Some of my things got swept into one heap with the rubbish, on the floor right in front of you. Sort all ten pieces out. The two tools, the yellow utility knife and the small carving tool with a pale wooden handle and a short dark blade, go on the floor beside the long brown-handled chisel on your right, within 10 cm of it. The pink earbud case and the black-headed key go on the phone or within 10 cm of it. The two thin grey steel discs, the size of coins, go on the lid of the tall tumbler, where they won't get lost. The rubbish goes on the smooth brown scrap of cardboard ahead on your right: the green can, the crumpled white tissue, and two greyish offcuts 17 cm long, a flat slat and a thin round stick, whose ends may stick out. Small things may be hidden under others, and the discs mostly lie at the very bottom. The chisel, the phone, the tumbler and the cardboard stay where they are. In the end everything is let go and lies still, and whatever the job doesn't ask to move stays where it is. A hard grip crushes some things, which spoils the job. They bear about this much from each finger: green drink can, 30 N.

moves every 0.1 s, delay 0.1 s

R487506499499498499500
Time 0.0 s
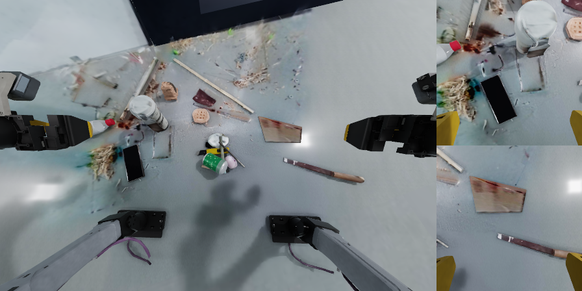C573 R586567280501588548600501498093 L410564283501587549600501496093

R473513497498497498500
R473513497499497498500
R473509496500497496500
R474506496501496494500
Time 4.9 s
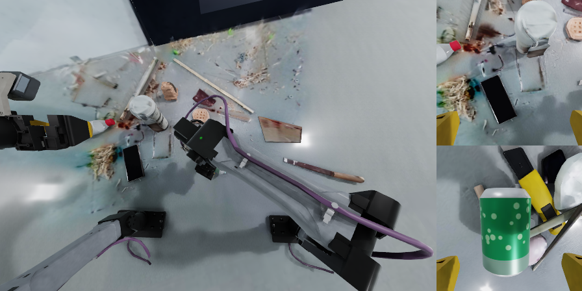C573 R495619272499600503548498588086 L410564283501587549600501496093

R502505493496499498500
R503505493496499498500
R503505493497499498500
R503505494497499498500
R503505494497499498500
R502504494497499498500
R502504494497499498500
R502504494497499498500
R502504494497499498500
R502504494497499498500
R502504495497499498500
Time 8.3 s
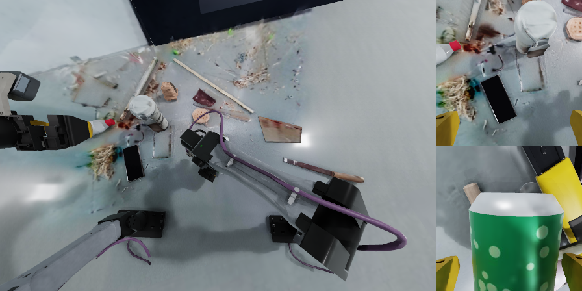C573 R495634269502600499547500588086 L410564283501587549600501496093

R498501502
R498501502
R498501502
R498501502
R498501502
R499501502
R499501502
hold
R500501501500501500495
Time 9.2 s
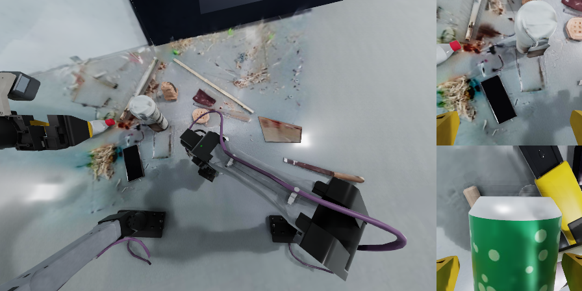C573 R495634270501600499548500588086 L410564283501587549600501496093

R500501501500501500495
R500501501500501500494
R500501501500501500494
R500501501500501500494
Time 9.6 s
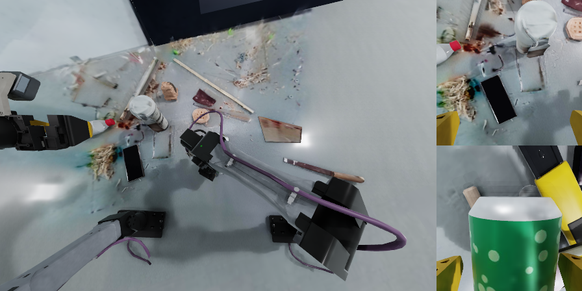C573 R495634270501600499548500588078 L410564283501587549600501496093

R500501501500500500494
R500500501500500500494
R500500500500500501494
R500499501500500501494
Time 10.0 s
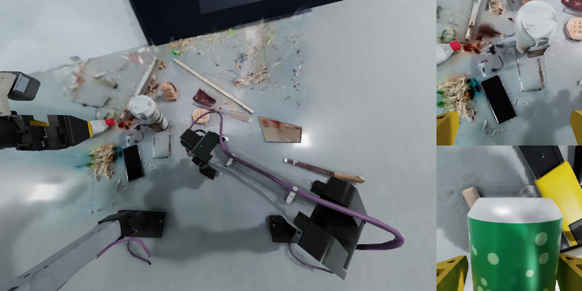C573 R495634270502600499548500588069 L410564283501587549600501496093

R501499500500500500494
R501499500500500500494
R501499500500500500494
R501498500500500500494
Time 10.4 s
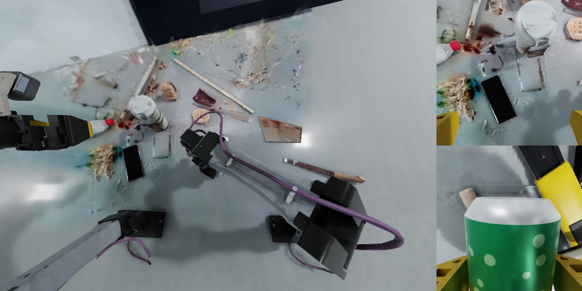C573 R495634270502600499548500588062 L410564283501587549600501496093

R501499500500500500495
hold
R501498500500500500507
hold
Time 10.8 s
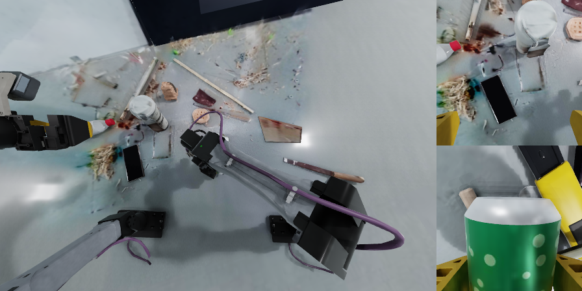C573 R495634270502600499548500588061 L410564283501587549600501496093

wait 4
R500486500
R501473500
R503451502
R506432503
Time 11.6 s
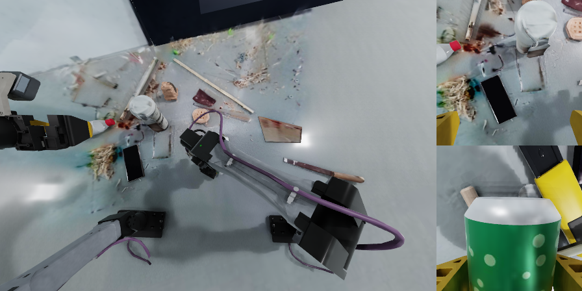C573 R495632270502600499548500588061 L410564283501587549600501496093

R520436507501498502500
R535447508500497501500
R548457510499496501500
R537468508500496501500
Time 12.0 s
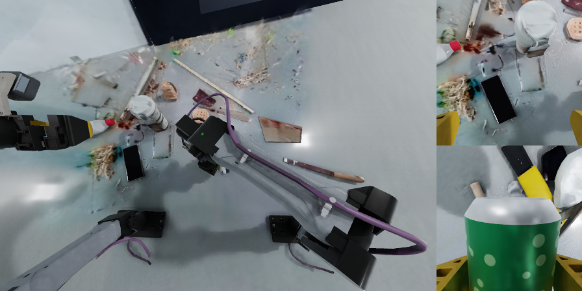C573 R497618273500600500549500587061 L410564283501587549600501496093

R537477506500494501500
R538484506500493502500
R544486509500492502500
R535484511502494503500
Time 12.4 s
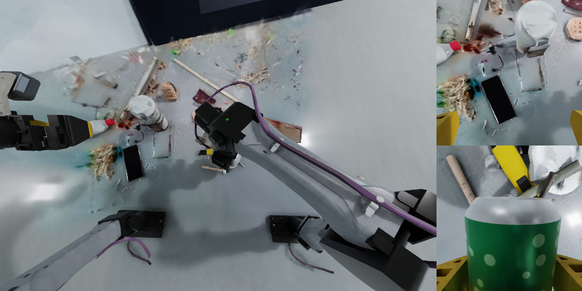C573 R509615277501600498547502588061 L410564283501587549600501496093

R533483513503493505500
R533485513504492505500
R537487515504491506500
R529486515505493506500
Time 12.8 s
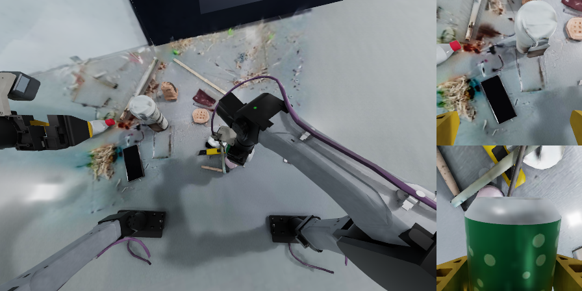C573 R521615280500600496545503589061 L410564283501587549600501496093

R528486516505493506500
R529486516505492506500
R535487517505491506500
R529486515505493506500
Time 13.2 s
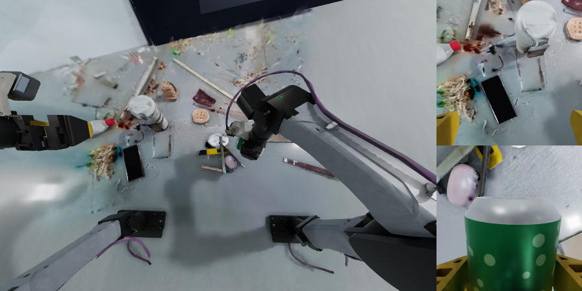C573 R533615286498600496543505590061 L410564283501587549600501496093

R529486514506492506500
R529486515506491506500
R535487516506491506500
R529487514506493505500
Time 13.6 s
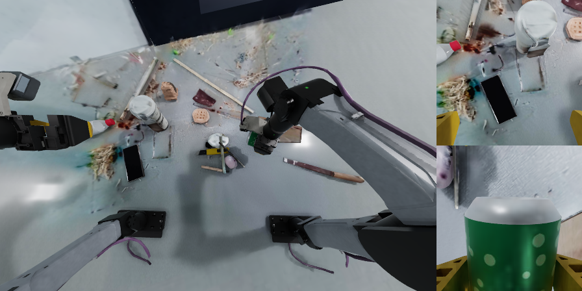C573 R542615290495600496540505591061 L410564283501587549600501496093

R529487514506492504500
R529487514505491505500
R534488517505491505500
R528488516505493504500
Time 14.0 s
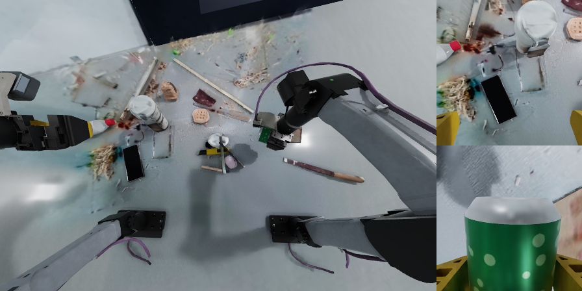C573 R553615294492600497537505593061 L410564283501587549600501496093

R528488518505492504500
R529491519504491504500
R534493520503491504500
R529495514502493503500
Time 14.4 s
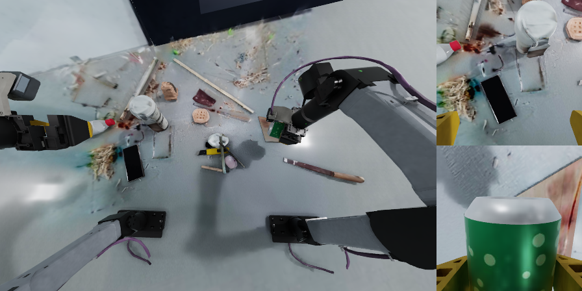C573 R563614300490599501534503594061 L410564283501587549600501496093

R529495512501492503500
R529494512501491504500
R534494516501491505500
R529495510500493504500
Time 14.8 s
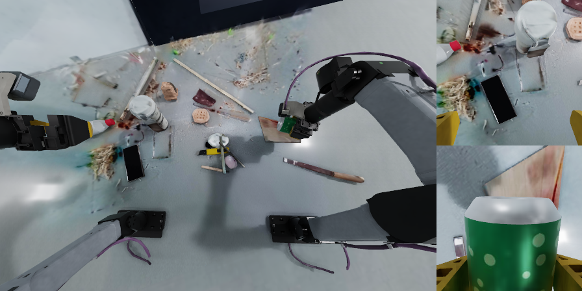C573 R574614305488599503531501595061 L410564283501587549600501496093

R528500509500493503500
R526504509500492504500
R531508513500492504500
R526505509500494504500
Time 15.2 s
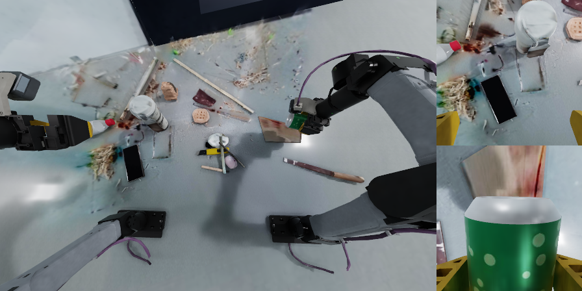C573 R584616310486599503528501596061 L410564283501587549600501496093

R515514505500494503500
R503519502500494503500
R499524504501495503500
R500529504501496503500
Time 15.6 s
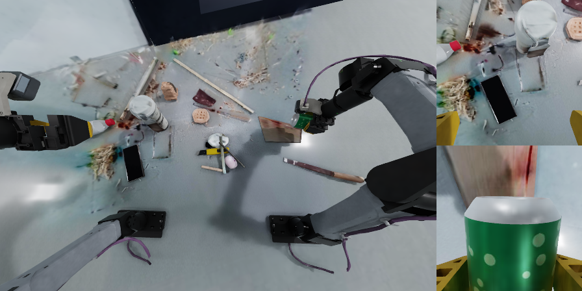C573 R590621312485599502526502596061 L410564283501587549600501496093

R500522505501496503500
R499517506502496502500
R497513506503497502500
R497513503502497502500
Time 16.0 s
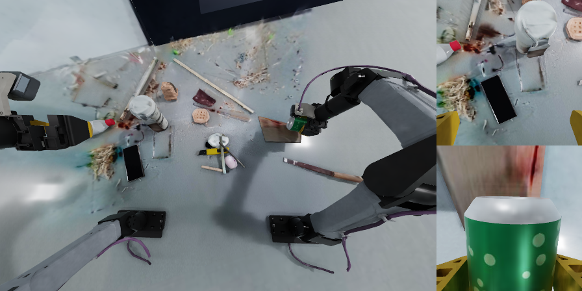C573 R590628312484599501525503597061 L410564283501587549600501496093

R497513502501498502500
R497511503501498502500
R497512503501498502500
R496512502501498502500
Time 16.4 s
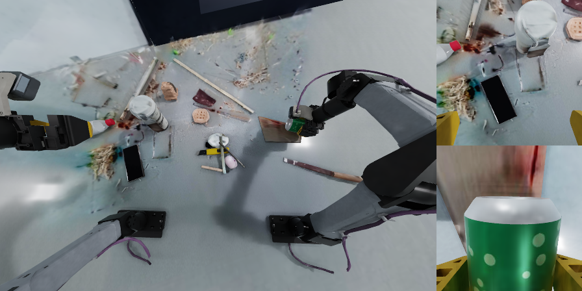C573 R590631312484599502525502597061 L410564283501587549600501496093

R496511501501498502500
R496508501501498502500
R496505502501498502500
R496503502500498502500
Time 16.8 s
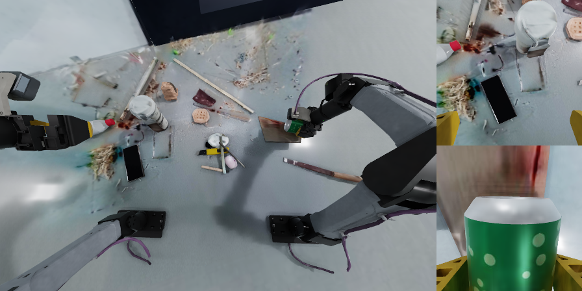C573 R590634312484599503525501597061 L410564283501587549600501496093

R496503501500498502500
R496503500500498502500
R496501501500498502500
R496501501500498502500
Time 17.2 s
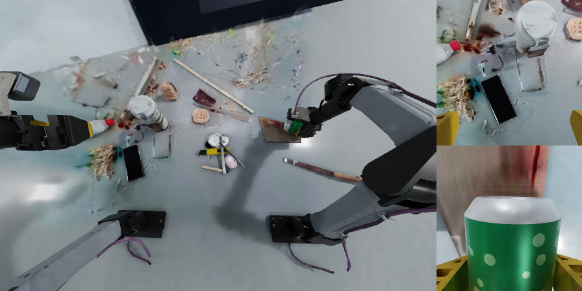C573 R590634313484599503525501597061 L410564283501587549600501496093

R496501500500498502500
R496501500500498502500
R496501500500498502500
R496501500500498502500
R496501500500498502500
R496501500
R497501500
R497501500
R498501500
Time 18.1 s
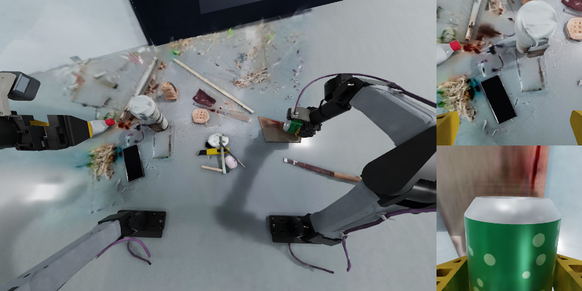C573 R590634313483599503524501597061 L410564283501587549600501496093

R498501500
hold
hold
hold
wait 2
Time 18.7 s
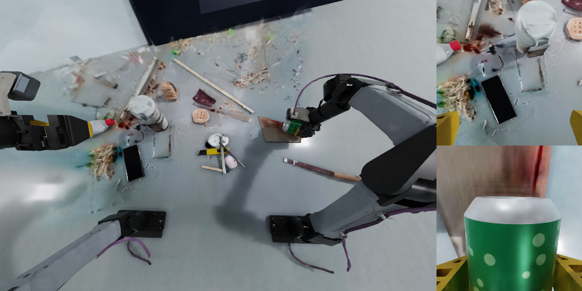C573 R589634313483598502523502597061 L410564283501587549600501496093

hold
R501500500500500500515
R500500500500500500515
R500500500500500500509
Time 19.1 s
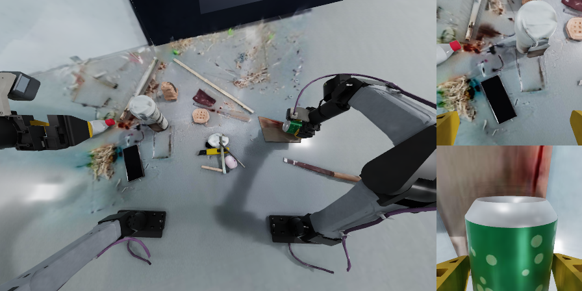C573 R589634313483598502523502597071 L410564283501587549600501496093

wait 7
R503485499
R506470499
R494456493
R482447487500502500500
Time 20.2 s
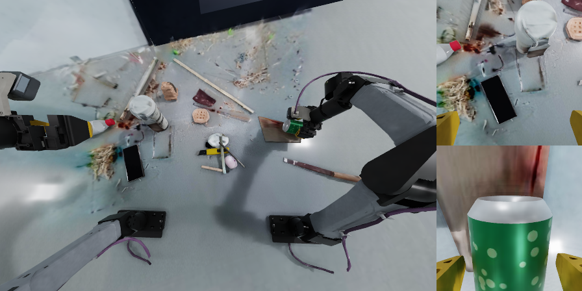C573 R589632314483598503522501597075 L410564283501587549600501496093

R469456477498505499495
R459459476499508498495
R458467476500511497494
R461479475498513497494
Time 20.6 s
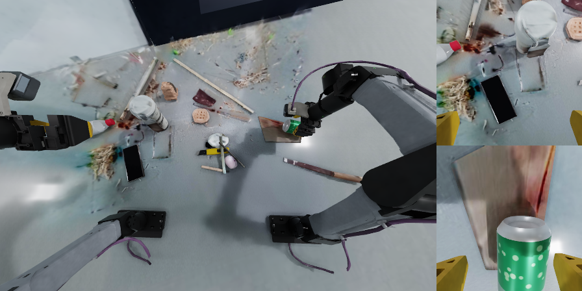C573 R579623310483598502522502598070 L410564283501587549600501496093

R465485476497516496494
R468487480499516495494
R468486482501517493494
R468484485503517493494
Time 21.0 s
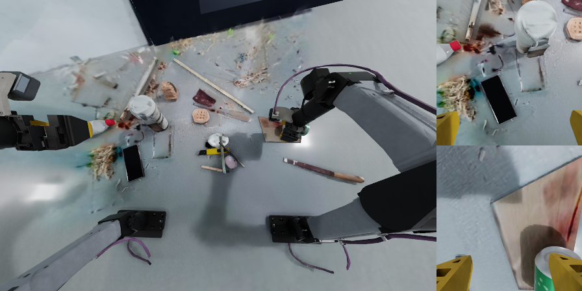C573 R564622303484599496529509595061 L410564283501587549600501496093

R469484488504517493494
R469485490505517493494
R469486489505518493494
R469486489505518493494
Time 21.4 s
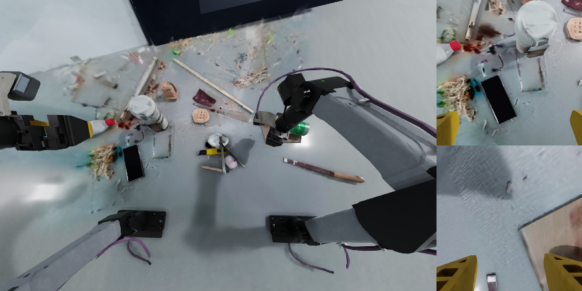C573 R550622297488599494538510592053 L410564283501587549600501496093

R469485490505518494494
R469485491506518494494
R470485491506518494494
R469485491506517494494
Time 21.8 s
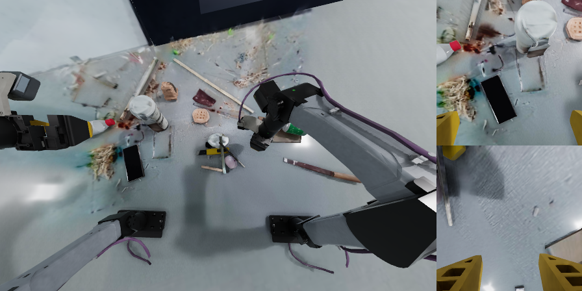C573 R537622291492599493547509588044 L410564283501587549600501496093

R468486492506517495494
R468486494506517495494
R467490495505517494494
R470496495504517494494
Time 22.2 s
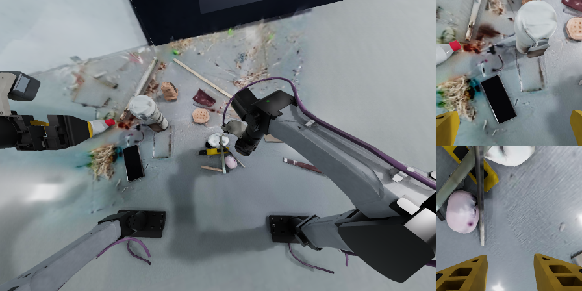C573 R523621286494600496556507583035 L410564283501587549600501496093

R476501494502516493494
R484501495502514494494
R492503501503512495494
R499505504504509495500
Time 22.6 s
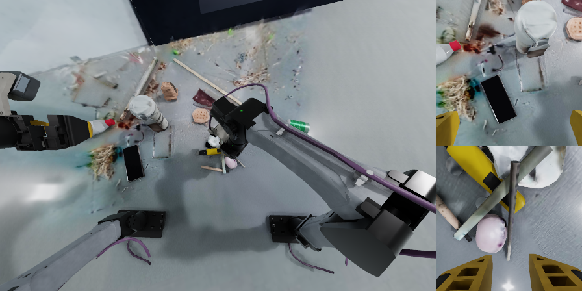C573 R513623282497600495563506578026 L410564283501587549600501496093

R502507507504507496500
R502508508505506496500
R502509507505505497500
R502510506505504497500
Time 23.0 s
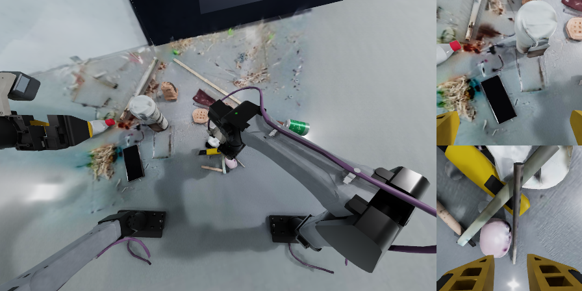C573 R511625282498600495566506575024 L410564283501587549600501496093

R502510506505504497500
R501510507505503497500
R502509508505503497500
R503506508505503497500
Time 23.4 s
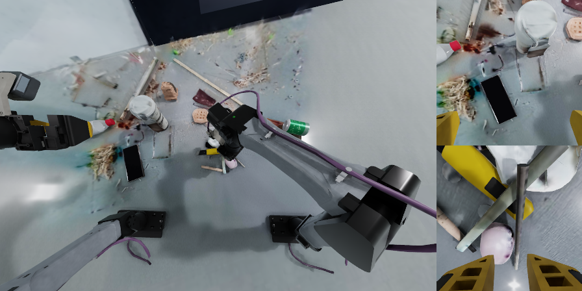C573 R511628281498600495566505575024 L410564283501587549600501496093

R504504507505503497500
R504502507505503497500
R505501507504503497500
R505501507504503497500
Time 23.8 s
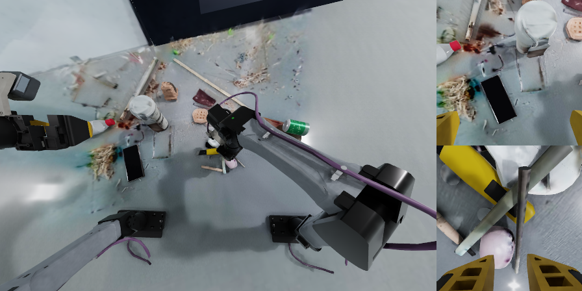C573 R510628281498600495566505575024 L410564283501587549600501496093

R505501507504503497500
R505501507504503497500
R505501507504503497500
R505501507504503497500
R504501506504503497500
R503501505503502498500
R502501503
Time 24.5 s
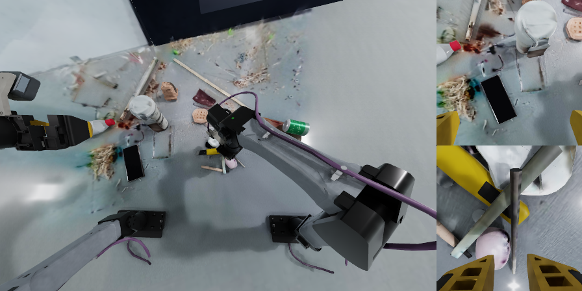C573 R511628282499600497568502573024 L410564283501587549600501496093

R502501501
hold
hold
hold
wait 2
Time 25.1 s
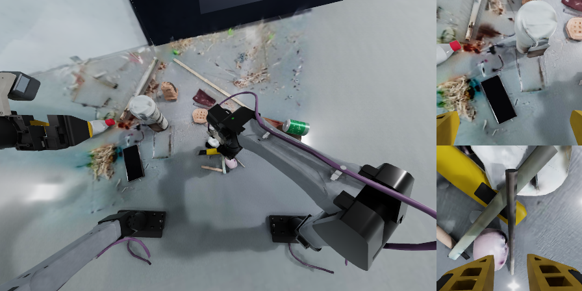C573 R511629283500600498568501573024 L410564283501587549600501496093

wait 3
R497505503
R494509506
R493512507
R494513506
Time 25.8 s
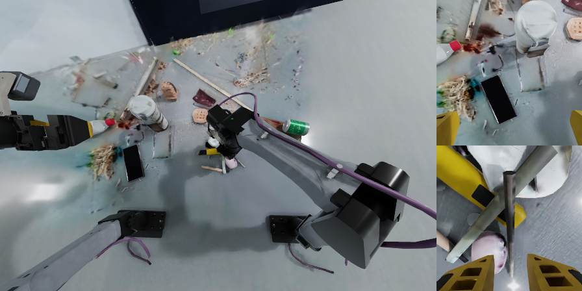C573 R511631283501600498568501573024 L410564283501587549600501496093

R494509506
R494507506
R495508504
R497508502
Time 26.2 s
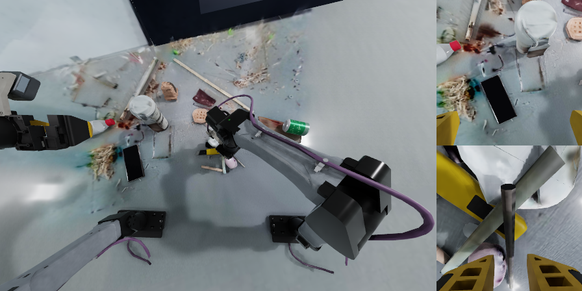C573 R510634284501600499568501573024 L410564283501587549600501496093

R498509501
R499510500
R499509500
R499507500
